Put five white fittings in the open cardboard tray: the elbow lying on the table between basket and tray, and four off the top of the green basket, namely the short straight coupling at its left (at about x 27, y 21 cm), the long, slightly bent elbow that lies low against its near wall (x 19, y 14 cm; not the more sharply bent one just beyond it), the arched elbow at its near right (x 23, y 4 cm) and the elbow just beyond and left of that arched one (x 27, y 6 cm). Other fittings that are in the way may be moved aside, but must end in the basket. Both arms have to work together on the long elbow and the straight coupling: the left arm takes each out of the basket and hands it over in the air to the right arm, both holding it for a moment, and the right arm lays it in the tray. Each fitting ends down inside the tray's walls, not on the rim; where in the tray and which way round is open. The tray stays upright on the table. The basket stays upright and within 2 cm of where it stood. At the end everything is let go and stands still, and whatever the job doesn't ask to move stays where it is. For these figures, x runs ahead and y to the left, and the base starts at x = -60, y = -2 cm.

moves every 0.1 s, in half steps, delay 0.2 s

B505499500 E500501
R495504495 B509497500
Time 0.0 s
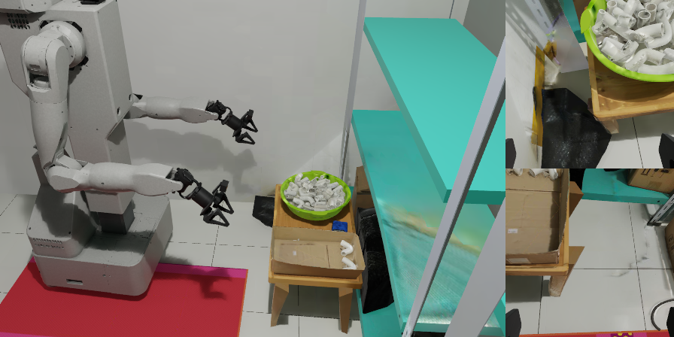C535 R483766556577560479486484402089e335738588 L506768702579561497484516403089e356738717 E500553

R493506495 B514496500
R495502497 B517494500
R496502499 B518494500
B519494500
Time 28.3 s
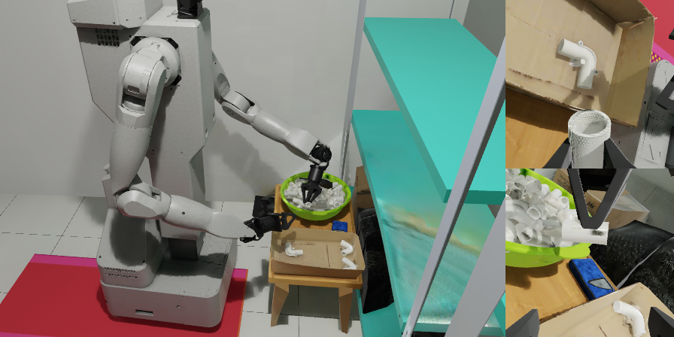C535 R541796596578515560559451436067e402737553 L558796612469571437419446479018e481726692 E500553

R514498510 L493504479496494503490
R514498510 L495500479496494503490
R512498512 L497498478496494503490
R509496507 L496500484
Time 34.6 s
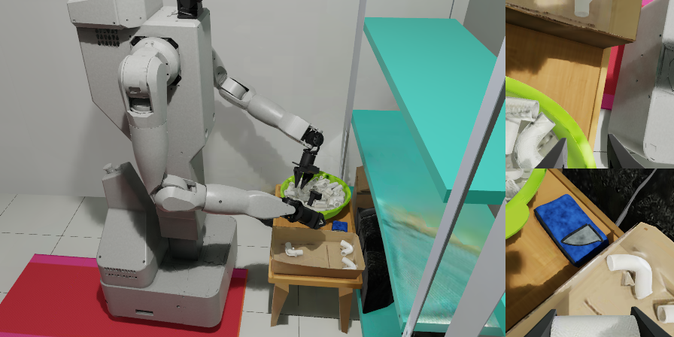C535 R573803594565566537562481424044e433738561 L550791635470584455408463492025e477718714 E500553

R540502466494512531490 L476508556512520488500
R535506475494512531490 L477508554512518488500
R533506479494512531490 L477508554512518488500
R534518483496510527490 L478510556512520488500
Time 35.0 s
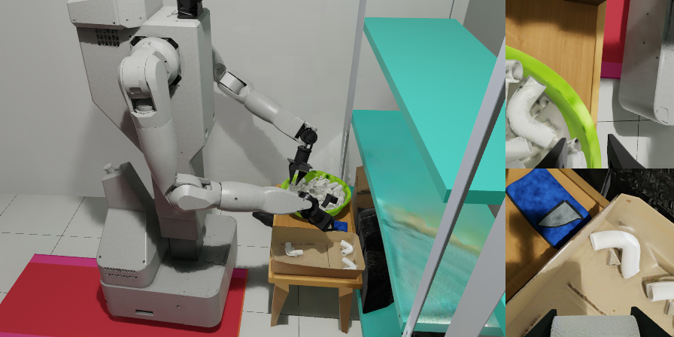C535 R579805588551581528558492419044e446736560 L545792644471590466405470503025e475714721 E500553

R538528482495508523490 L475508554512520488500
R526550484498506512490 L479508550512516488500
R515564492 L480506545511514490500
R510560499 L483506537507512493500
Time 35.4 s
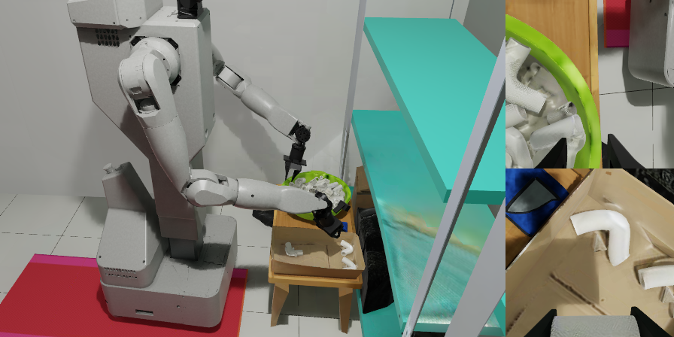C535 R585811583537590522554499416044e460732562 L542794654476594477403478513025e472710728 E500553

R495572507e537484503 L487508534507512493500
R501570506e545478504 L489512534509514491500
R506554499 L490510530509514493500
R511534494 L494522527507510495500
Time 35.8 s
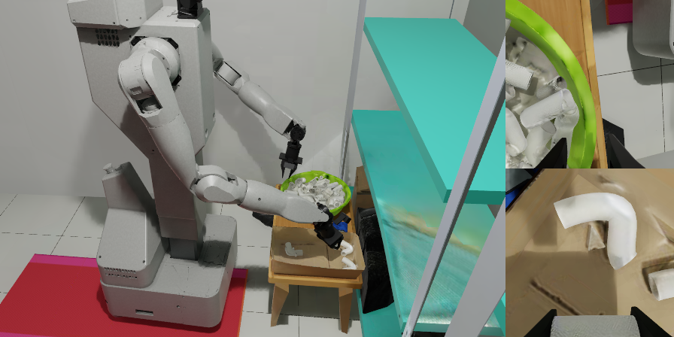C535 R584826583536590523553500415044e467729563 L539796660480597484404483521025e470707733 E500553

R512526502 L502532526505506495500
R509514507500500500517 L508540515
R505502507500500500517 L511540508
R507494503500500500516 L512532498
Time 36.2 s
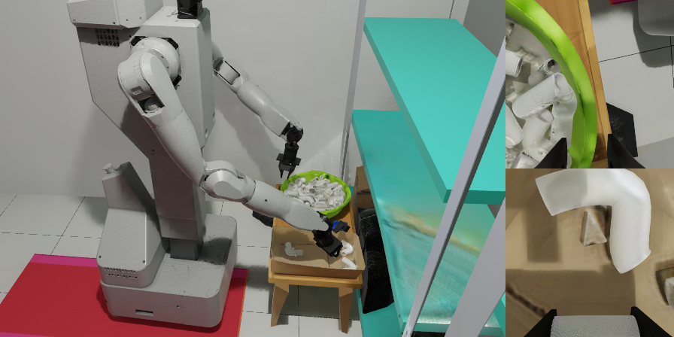C535 R585834582536591522554499416044e474725564 L539800665483598490404486526025e470706734 E500553

R504498499 L505518493
R504496501e502500488 L509512495
R504496501e500500486 L512514498
L514514498
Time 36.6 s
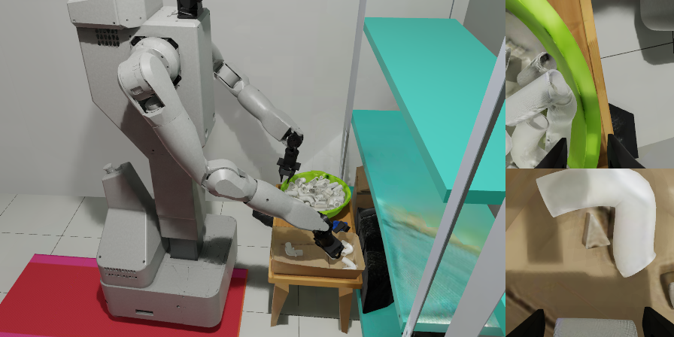C535 R585834583536591522553500415060e476724565 L539806666482598491405485526025e470709731 E500553

R499500492 L510514499
L508514499
L508514499
L508510499
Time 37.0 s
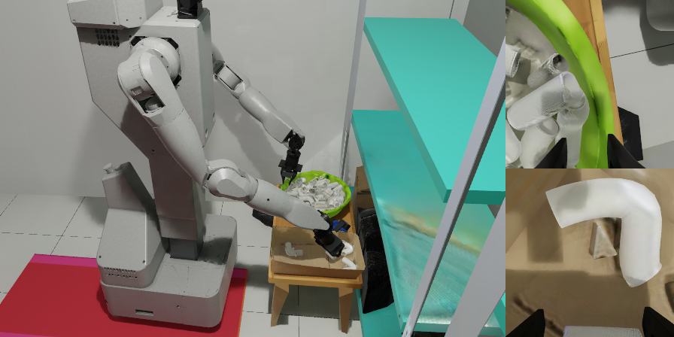C535 R586834584536590523554500416060e476724564 L541809666483598491405486526025e471710729 E500553

L506504499
L504502499
hold
hold
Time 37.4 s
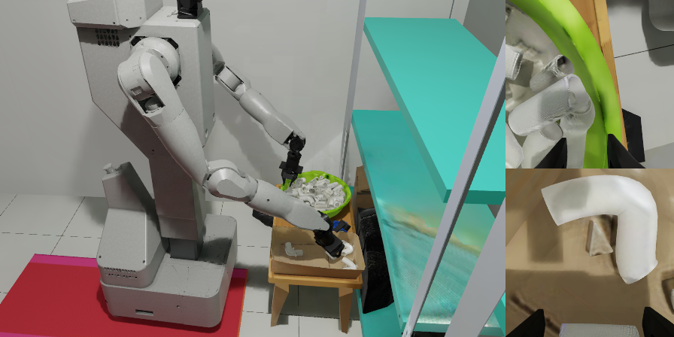C535 R586834583536590523553500415060e476724564 L542811666482598490405485526025e472711728 E500553

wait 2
L504504499
L504510501500502498500
L504514501
L502516502
L502516502
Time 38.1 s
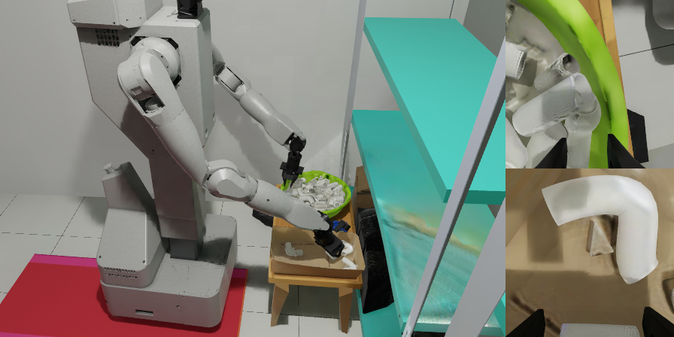C535 R586834583536590523553500415060e476724564 L543812666483598490405486527025e472711727 E500553

L504514499498502500500
L504514499
L502510500
L502510500
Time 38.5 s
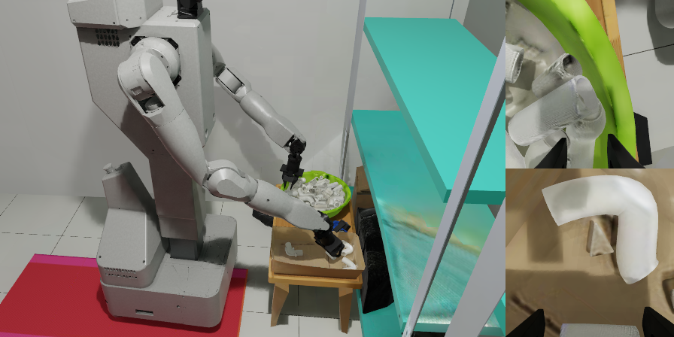C535 R586834583536590523553500415060e476724564 L543815666483598490405487528025e472712726 E500553

L502512500
L502514500
L502514498
L502518498
